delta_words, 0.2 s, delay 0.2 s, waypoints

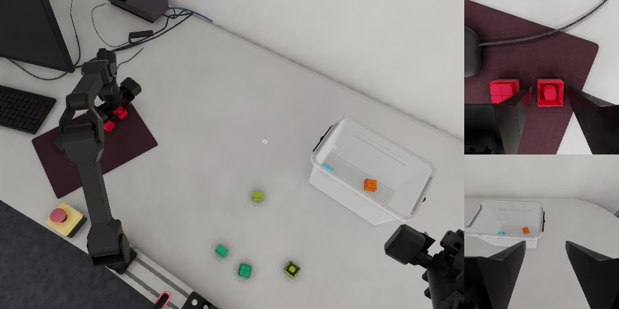R 389 606 107, 43 63 65, 84 0 -55, 53. L -389 909 614, -13 98 12, 63 -2 78, 48. Camera 935, 0 90 44, 100 0 0

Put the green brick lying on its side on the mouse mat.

R down 1 tipaway 0 open 1 L up 23 near 1 cw 1 open 6
